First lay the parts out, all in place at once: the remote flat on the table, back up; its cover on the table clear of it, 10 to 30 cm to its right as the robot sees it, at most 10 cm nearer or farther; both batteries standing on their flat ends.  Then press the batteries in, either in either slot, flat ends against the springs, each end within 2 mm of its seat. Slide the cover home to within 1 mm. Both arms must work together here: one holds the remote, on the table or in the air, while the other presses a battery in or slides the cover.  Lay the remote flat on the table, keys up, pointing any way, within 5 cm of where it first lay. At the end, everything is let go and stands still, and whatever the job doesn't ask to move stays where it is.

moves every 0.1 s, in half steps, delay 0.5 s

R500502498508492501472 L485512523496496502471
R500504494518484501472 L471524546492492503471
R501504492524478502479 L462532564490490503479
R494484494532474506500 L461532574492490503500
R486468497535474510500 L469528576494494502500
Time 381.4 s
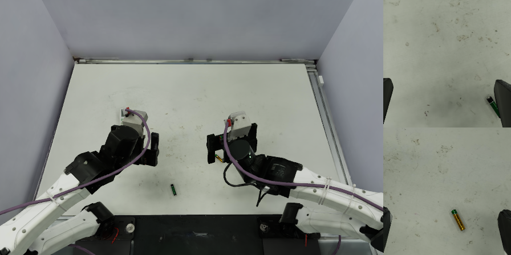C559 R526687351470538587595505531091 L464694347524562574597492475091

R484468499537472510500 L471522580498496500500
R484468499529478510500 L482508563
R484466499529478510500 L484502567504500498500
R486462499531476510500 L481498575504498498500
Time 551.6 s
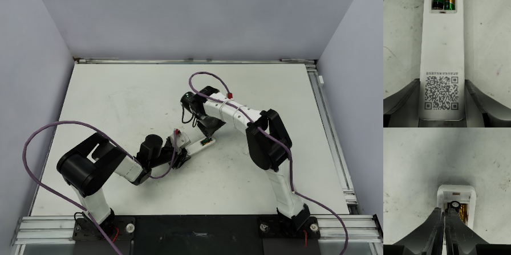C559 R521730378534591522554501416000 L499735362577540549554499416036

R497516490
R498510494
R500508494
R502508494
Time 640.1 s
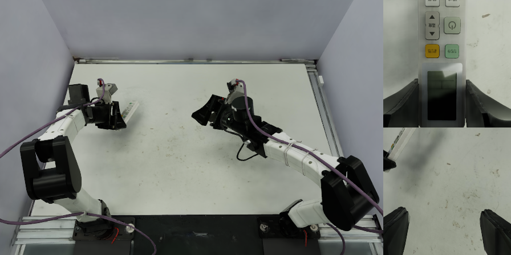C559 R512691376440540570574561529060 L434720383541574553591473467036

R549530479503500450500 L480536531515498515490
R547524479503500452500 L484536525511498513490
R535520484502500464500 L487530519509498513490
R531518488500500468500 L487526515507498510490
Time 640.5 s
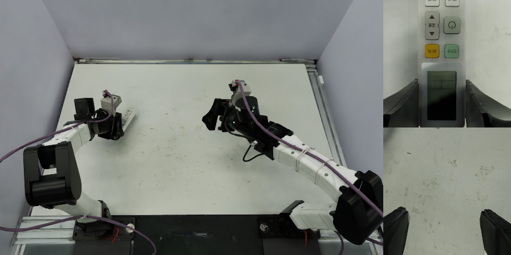C559 R520690373451547573586540532060 L430728382531575559593489465036

R529522488500500470500 L487522515507498510490
R525520488500500470500 L487524515505498510490
R525518488500498472500 L487528511505496510490
R525514488500500474500 L489528509503496510490
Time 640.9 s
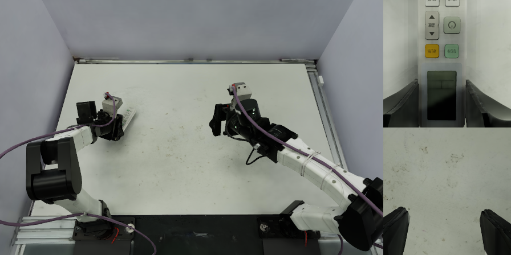C559 R526690370460553575592521534060 L429733384529573562593493465036

R525514490500500474500 L489526509503496510490
R521514491500500476500 L489524511503498508490
R514518493499500480500 L487520511505498508490
R510518495497500486500 L487518509505496508490
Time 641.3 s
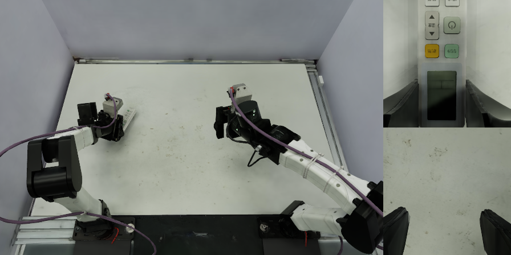C559 R529690368465555576593511534060 L429734385528573563593494464036

R506518496497500488500 L488516507503496508490
R504520496495500490500 L488516507503496508490
R504520496495500490500 L488516507501496508490
R502520496495500490500 L490516505501498508490
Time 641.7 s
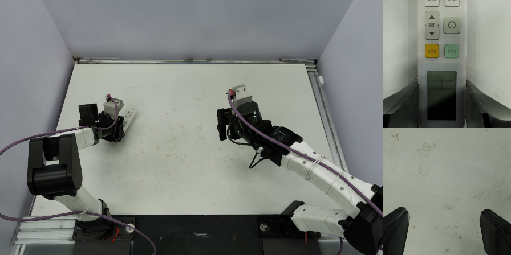C559 R532689367469556577594504535060 L429736385528573563593495464036

R502518498497500492500 L492516501500498506490
R500516500496500494500 L496516494
R500514502 L499514490
R500512502 L501514488494500502490
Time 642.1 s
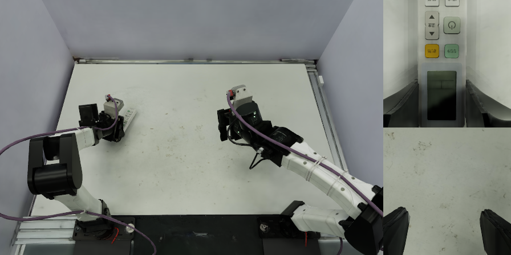C559 R532690367470556578594502534060 L429736386527572564593496465036

R498506502 L501514486492500499490
L501514486492500499490
L501514486492500499490
L501514486492500499490
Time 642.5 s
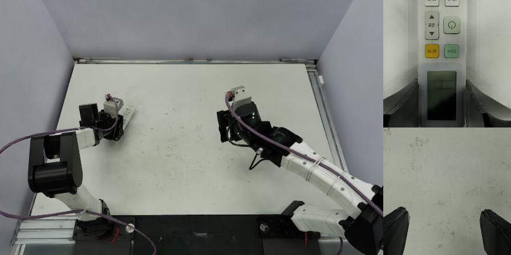C559 R533691366472557577594500534060 L428736388525570567594500465036

L503514486492500499490
L503514486492500499490
L501504488492500499527
L501494488492500499527
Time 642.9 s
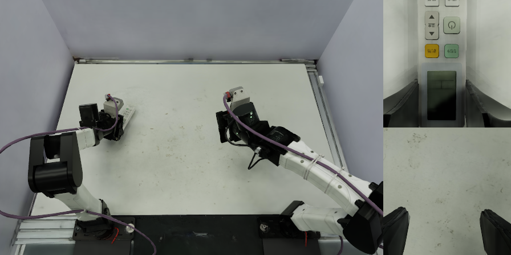C559 R533692367473559576594499534060 L428736388525570567594500465036

L501496488492500499526
L507498484492502498500
L504466476492502498500
L500436466492502498500
L497402460494502498500
L490370467
L487344485510500499500
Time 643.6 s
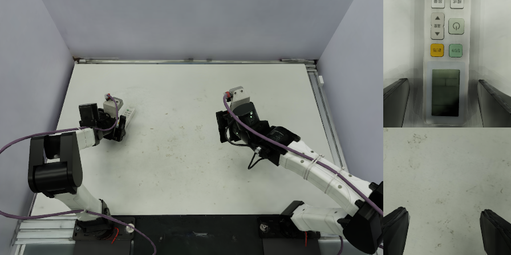C559 R533692367473558576594499535060 L427736388523570567594501466061

L483336491514500497500
L486374495512500497500
L492414496508502495500
L500446500508502495500
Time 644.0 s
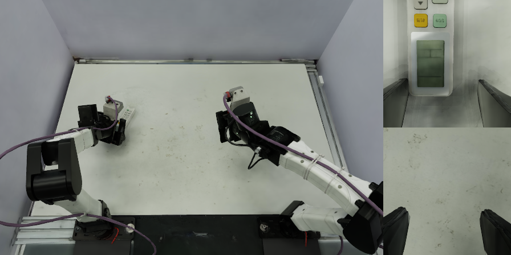C559 R533692367473558576594499535060 L428732380524576560594498465061

L501454508510502495500
L499448518514502495500
L499444522516502495500
L498446524518500495500
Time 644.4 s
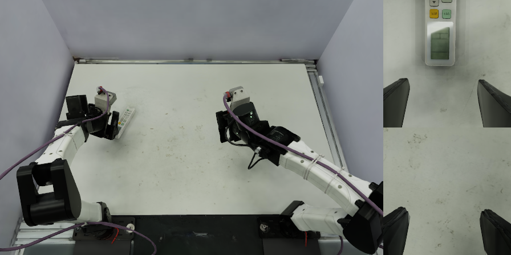C559 R533692367473558576594499535060 L425717378522576561594500466061

L499456520516500497500
L501474510510500499500
L501490508
L500498506
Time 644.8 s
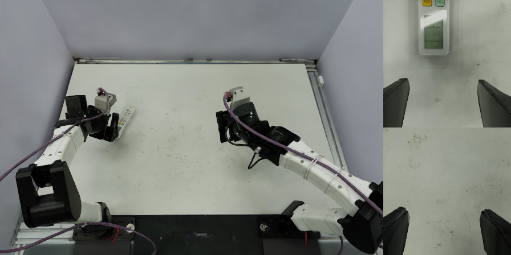C559 R533692367473558576594499535060 L426717376524577559594498465061

L498500506
L498500504
L498502504
hold
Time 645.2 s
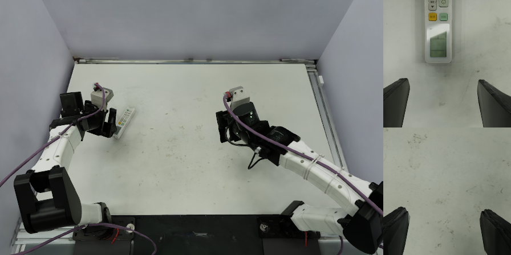C559 R533692367473558576594499535060 L426711378525573564593499464061

hold
hold
L498504500
L500504498
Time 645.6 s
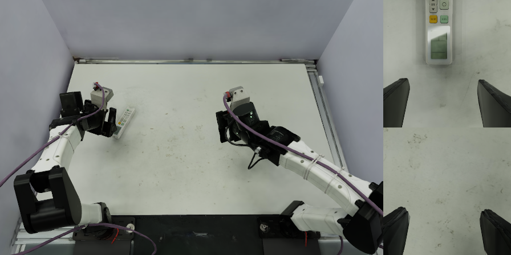C559 R533692367473558576594499535060 L426711379525572564593499464061

L498504498
L498504500
L498504500
L500504498
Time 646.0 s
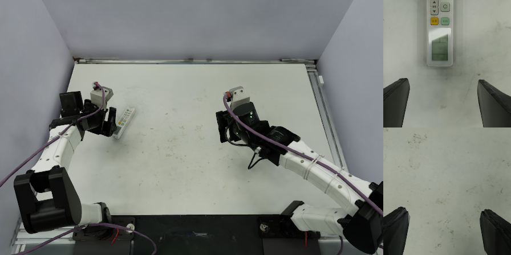C559 R533692367473558576594499535060 L426710379525572565594499465061

hold
hold
hold
hold
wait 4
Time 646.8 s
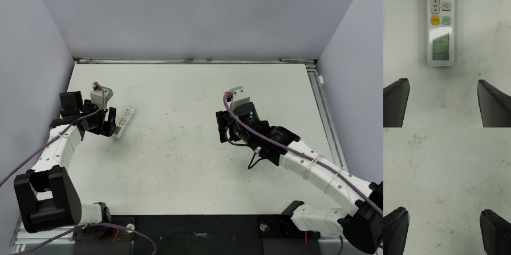C559 R533692367473558576594499535060 L425711379525572565594499465061

done
